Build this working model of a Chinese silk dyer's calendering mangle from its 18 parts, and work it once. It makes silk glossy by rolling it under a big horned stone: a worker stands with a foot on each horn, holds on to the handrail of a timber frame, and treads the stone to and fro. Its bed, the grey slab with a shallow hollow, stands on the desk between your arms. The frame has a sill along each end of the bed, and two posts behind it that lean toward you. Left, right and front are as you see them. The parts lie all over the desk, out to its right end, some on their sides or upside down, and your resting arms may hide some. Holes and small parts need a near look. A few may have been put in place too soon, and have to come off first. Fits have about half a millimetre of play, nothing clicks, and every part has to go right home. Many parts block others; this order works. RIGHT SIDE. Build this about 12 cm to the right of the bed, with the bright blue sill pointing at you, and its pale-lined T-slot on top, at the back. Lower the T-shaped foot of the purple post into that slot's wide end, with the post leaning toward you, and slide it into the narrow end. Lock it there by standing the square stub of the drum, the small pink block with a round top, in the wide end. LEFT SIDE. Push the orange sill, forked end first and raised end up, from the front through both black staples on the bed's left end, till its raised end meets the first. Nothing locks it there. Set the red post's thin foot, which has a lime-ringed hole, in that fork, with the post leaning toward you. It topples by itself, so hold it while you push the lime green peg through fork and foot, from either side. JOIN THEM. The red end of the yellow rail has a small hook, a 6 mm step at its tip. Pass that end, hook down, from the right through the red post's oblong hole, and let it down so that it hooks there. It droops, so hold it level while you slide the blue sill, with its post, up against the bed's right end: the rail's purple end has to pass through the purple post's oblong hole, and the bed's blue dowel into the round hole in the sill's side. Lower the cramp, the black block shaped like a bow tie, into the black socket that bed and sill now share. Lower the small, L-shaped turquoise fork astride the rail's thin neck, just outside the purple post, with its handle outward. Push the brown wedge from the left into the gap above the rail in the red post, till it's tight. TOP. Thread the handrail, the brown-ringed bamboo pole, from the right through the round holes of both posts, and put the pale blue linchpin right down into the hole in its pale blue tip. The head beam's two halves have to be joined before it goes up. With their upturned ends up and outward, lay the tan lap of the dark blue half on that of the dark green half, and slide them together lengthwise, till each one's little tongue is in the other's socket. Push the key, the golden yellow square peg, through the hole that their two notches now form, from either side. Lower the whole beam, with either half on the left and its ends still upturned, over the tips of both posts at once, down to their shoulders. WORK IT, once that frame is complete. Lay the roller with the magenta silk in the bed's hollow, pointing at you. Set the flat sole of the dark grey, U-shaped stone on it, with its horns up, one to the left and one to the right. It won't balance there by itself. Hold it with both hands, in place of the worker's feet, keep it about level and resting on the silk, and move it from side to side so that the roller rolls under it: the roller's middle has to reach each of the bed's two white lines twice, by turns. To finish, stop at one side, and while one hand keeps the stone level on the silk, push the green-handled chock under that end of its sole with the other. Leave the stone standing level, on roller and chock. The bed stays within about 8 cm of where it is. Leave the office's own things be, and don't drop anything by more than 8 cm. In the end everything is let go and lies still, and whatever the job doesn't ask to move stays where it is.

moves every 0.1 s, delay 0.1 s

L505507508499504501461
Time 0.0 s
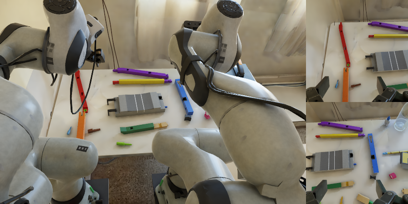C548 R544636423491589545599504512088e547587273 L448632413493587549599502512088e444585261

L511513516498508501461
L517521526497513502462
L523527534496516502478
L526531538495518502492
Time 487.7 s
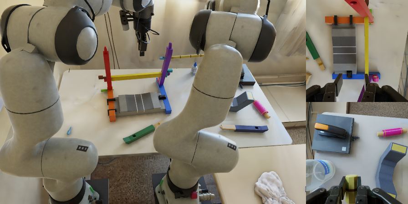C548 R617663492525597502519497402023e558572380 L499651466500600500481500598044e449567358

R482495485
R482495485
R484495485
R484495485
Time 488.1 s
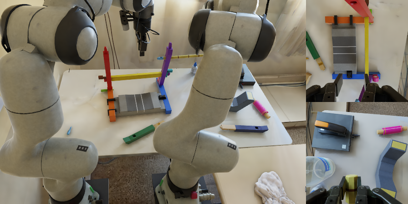C548 R614663491525597502519497402023e557572379 L499651466500600500481500598044e449567358

R483495485
R482495485
R482494485
R482494485
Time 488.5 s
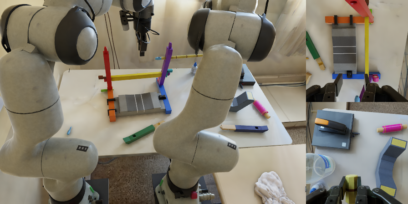C548 R611664491525597502519497402023e556571378 L499651466500600500481500598044e449567358

R484494485
R484495485
R484495485
R483495485
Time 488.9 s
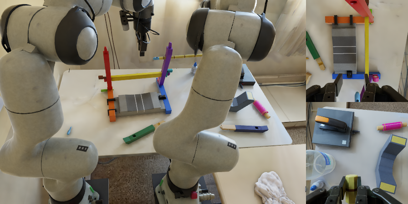C548 R609663491525597502519497402023e555570377 L499651466500600500481500598044e449567358

R482495485
R482495484
R484495485
R485495484
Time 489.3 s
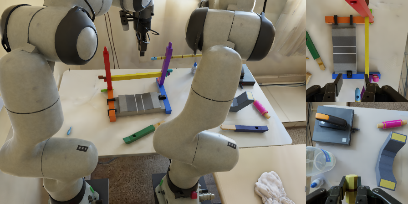C548 R606663490525597502519497402023e554570376 L499651466500600500481500598044e449567358

R485495484
R484495484
R483495484
R482495485
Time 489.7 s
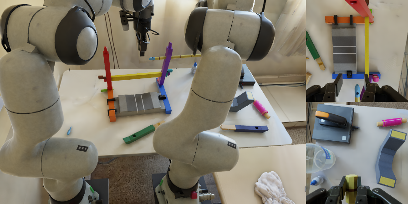C548 R604663490525597502519497402023e554569375 L499651466500600500481500598044e449567358

R484495485
R484495485
R485495484
R484495484
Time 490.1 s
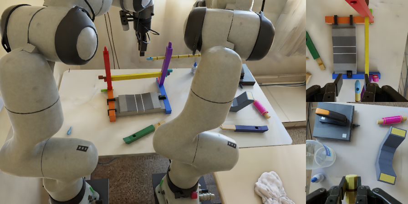C548 R601663489525597502519497402023e553568375 L499651466500600500481500598044e449567358

R483495484
R483495484
R485495484
R485496484
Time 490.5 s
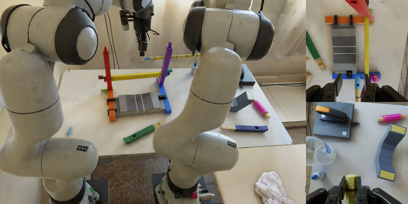C548 R598663489525597502519497402023e552568374 L499651466500600500481500598044e449567358

R485496484
R484496484
R484495484
R483495484
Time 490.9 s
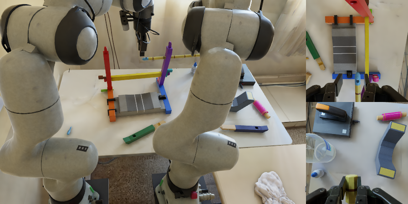C548 R595663488525597502519496402023e551567373 L499651466500600500481500598044e449567358

R485495484
R485495484
R485496484
R485496484
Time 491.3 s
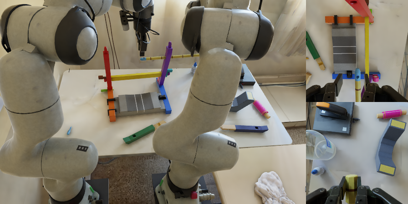C548 R593663488525597502519497402023e551567372 L499651466500600500481500598044e449567358

R484496484
R484495484
R486495484
R486495484
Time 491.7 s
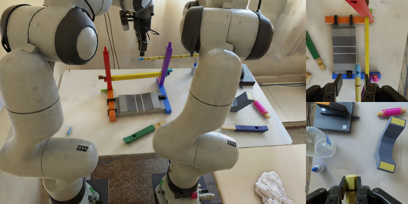C548 R590663487525597502520497402023e550566371 L499651466500600500481500598044e449567358

R485496483
R484496483
R484496483
R484495483
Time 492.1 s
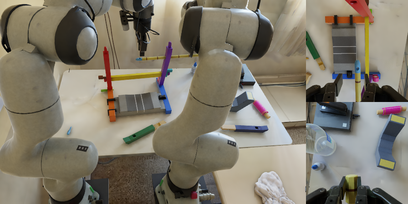C548 R588664487525597502520497402023e550566371 L499651466500600500481500598044e449567358

R486495484
R486495484
R486496484
R485496483
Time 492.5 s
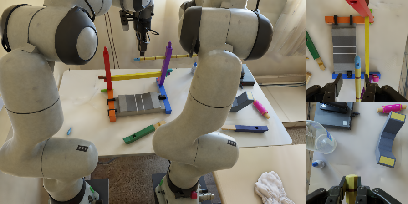C548 R585663487525597502520497402023e549566370 L499651466500600500481500598044e449567358

R484496483
R484496483
R486496483
R486496483
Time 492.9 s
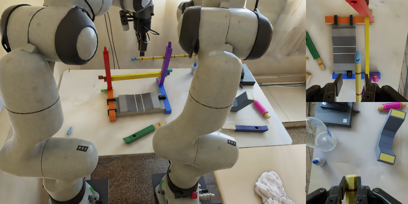C548 R582664486525597502520497402023e548565369 L499651466500600500481500598044e449567358

R486495483
R485495483
R485496483
R484496482
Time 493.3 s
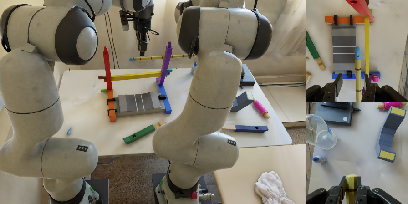C548 R580663486525597502520497402023e548565369 L499651466500600500481500598044e449567358

R487496482
R487496482
R487496482
R486496482
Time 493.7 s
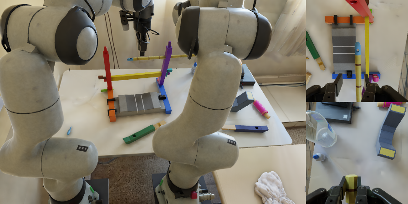C548 R577664485525597502520497402022e547565368 L499651466500600500481500598044e449567358

R485496482
R484496482
R486496483
R487496482
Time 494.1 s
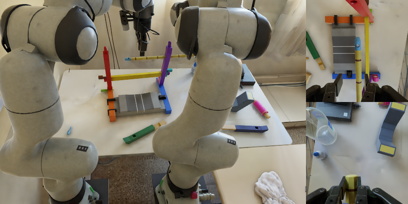C548 R574664485525597502520497402022e547564367 L499651466500600500481500598044e449567358

R487496482
R486496482
R487496482
R489496482
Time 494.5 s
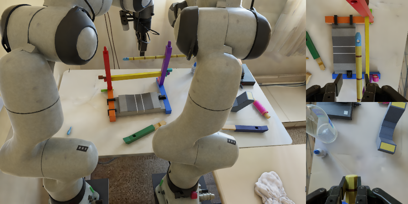C548 R572664485525597502520497402022e546564367 L499651466500600500481500598044e449567358

R492496482
R494496482
R494496483
R494496483
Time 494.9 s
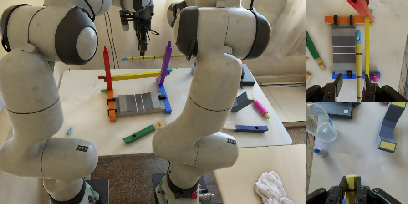C548 R571664484525597502520497402022e546564366 L499651466500600500481500598044e449567358

R495496484
R498496488
R501497492
R502498497
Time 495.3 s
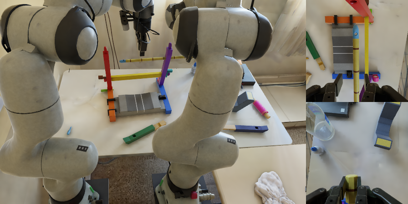C548 R569663481525597502518497402022e545563363 L499651466500600500481500598044e449567358

R502500500
R502501502
R502501502
R502501502
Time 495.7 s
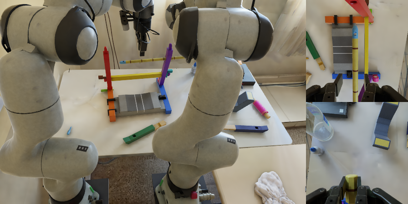C548 R569663480526597502517497402023e545562362 L499651466500600500481500598044e449567358

R501501502
R501501502
R501501502
R501501502
R501501502
R501501502
R501501503
R501501503
R500501503
R500501503
R500501502
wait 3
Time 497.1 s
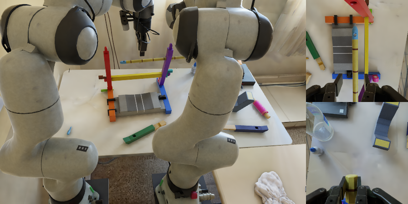C548 R569663480526597502518497402022e545563363 L499651466500600500481500598044e449567358

hold
R500500500500500500521
R500500500500500500521
R500500500500500500521
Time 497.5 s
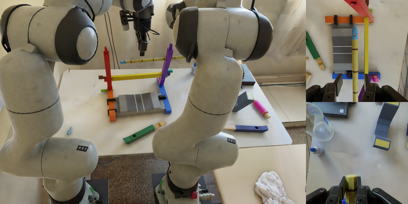C548 R569663480526597502518497402027e545563363 L499651466500600500481500598044e449567358

R500500501500500501512
hold
hold
R498501500
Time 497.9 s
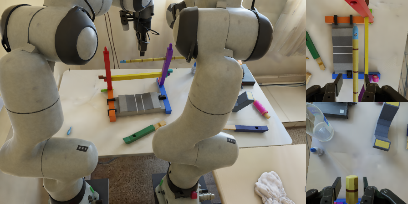C548 R570663480526597502519497402043e545563363 L499651466500600500481500598044e449567358

R498501500
R498501500
R498501500
R498501500
R498500500
R498500500
hold
R498500500
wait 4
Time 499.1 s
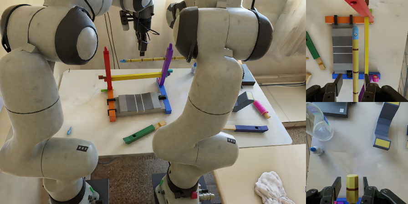C548 R569663480525597501518497402043e545563363 L499651466500600500481500598044e449567358

hold
R498493499 L499514501499501500500
R497487499 L498524501498501499500
R496484499 L497529501497501499500
R495480498 L498528502
R494479496 L499523501
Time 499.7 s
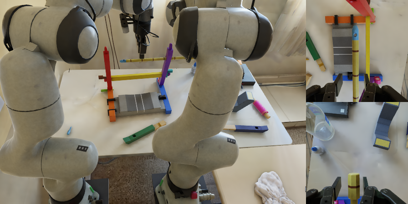C548 R569660481525597501518497402043e545563363 L499656466501600497481503598044e449568361

R495478495 L499516500
R495479494 L498511499
R496481493 L498509498
R496483492 L497508498
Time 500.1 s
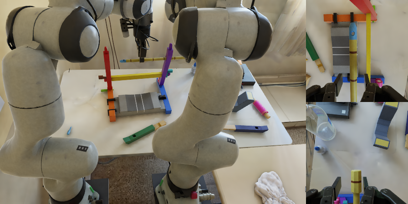C548 R567656482525597501518496402043e545563363 L499661467501600495481505598044e449569363

R496485492 L497508498
R497488492 L497509498
R498490492 L497511499
R498492492 L497510499
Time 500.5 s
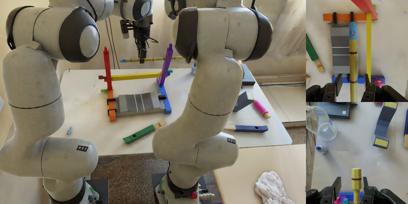C548 R567653482525597501518496402043e545562362 L499662466501600495481505598044e449569363

R499493492 L497508499
R499494493 L497506499
R498497494 L497504499
R498500495 L497503499
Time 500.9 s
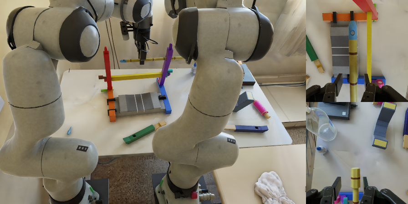C548 R567651481525597501518497402043e544562361 L499664466502600495481505598044e449569363

R498503496 L496503499
R499503498 L496501498
R500502500 L495499498
R501501502 L496497498
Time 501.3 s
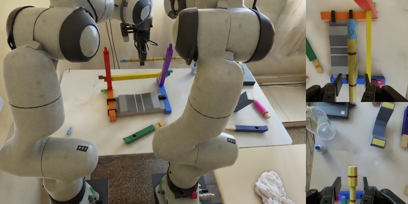C548 R566651479525597501519496402043e544561360 L499665467502600496482504598044e449569363

R501500503 L496496498
R501500503 L496496498
R501500503 L496497498
R501500502 L497498499
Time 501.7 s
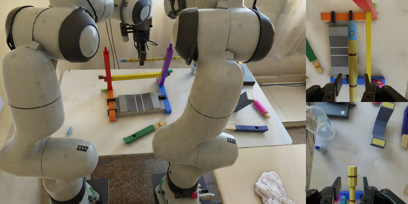C548 R566652479525597501519496402043e544561360 L499665466502600497482503598044e449569363

R501500501
hold
L502501500
L502501501
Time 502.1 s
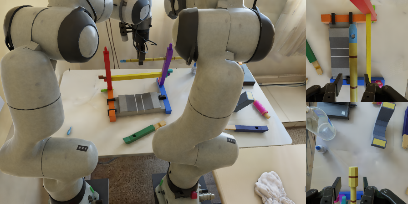C548 R566651480525597502519497402043e544561360 L498664466501600497482503598044e449568362

L502501501
L502501501
L502501501
L501501501
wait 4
L501501501
L501501501
L501501501500500500460
L501501501500500500460
L501501501500500500460
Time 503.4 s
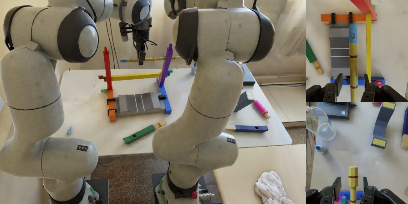C548 R566652480525597502518497402043e544561360 L498664466501600497482503598035e449568362

L501501501500500500473
L501501501500500500485
L501501501500500500485
L501501501500500500485
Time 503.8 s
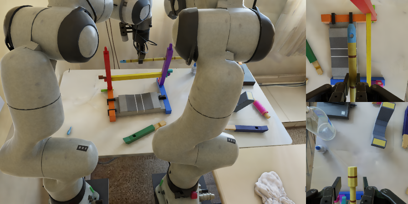C548 R566652480525597502518497402043e544561360 L498664466501600497482503598015e449569362

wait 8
L498500500
L495500499502499500490
L493501498
L490501496503499499490
L487501493503499500490
L487501491
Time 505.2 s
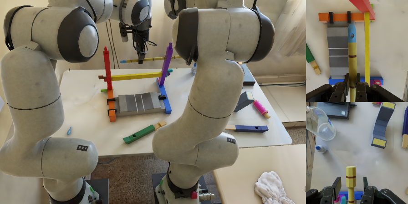C548 R566652480525597502518497402043e544561360 L498665467502600499482501598015e449569362

L486499489
L485499488
L482498488
L480498487
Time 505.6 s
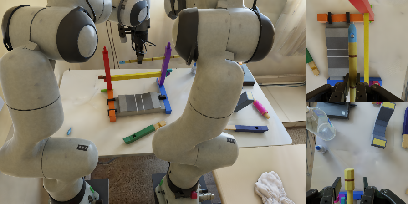C548 R566652480525597502518497402043e544561360 L497666467502600500481500598015e448568361

L478498487
L478497486
L476497485
L474497484
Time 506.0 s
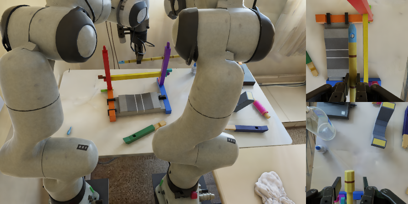C548 R566652480525597502518497402043e544561360 L496666468502600501482499598015e448568361

L473497484
L474497484
L478496484
L481496484
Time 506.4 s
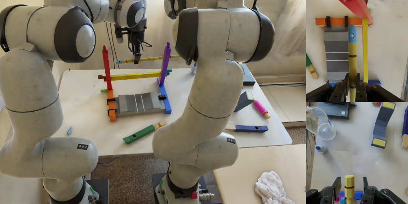C548 R566652480525597502518497402043e544561360 L493666467501600501482499598015e447567360

L484496485
L486496486
L487496486
L487496486
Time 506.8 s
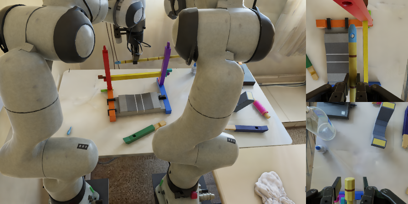C548 R566652480525597502518497402043e544561360 L491666467501600501482499598015e447567359

L489496487
L494495490
L500496494
L504497498
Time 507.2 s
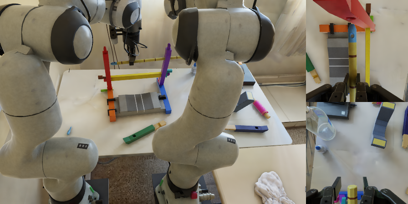C548 R566652480525597502518497402043e544561360 L487666464501600500481500598015e447565356

L506499500
L505501501
L505502502
L505502502
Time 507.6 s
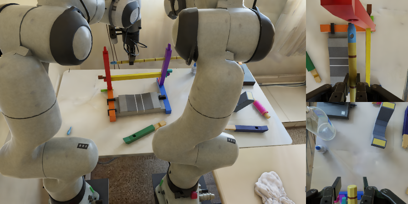C548 R566652480525597502518497402043e544561360 L487665463501600501481499598015e447565354

L505502501
L504502501
L503502502
L502502502
L502502502
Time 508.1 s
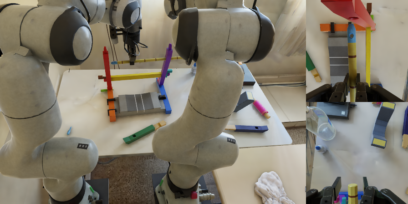C548 R566652480525597502518497402043e544561360 L488665463501600501481499598015e447565354

L502502502
L501502502
L501501502
L501501502
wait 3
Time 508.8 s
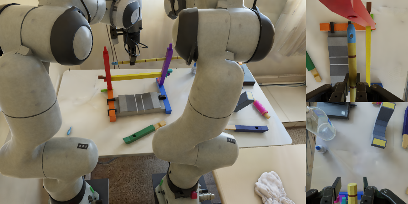C548 R566652480525597502518497402043e544561360 L488665463502600501481499598015e447565355

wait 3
L497498500
L496497500500500502490
L494496499
L493496499501501502490
